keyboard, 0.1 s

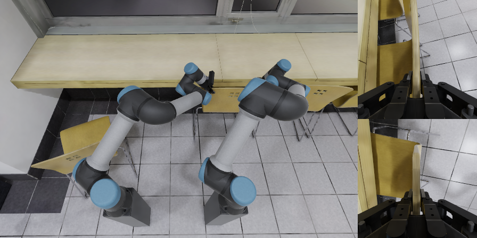R 528 1021 891, -22 96 17, 12 20 -97, 11. L 234 1023 896, 60 80 8, -15 21 -97, 12. Camera 1090, 0 84 54, 100 1 0

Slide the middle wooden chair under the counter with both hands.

R> d3 w2 x11 L> d3 w2 x12
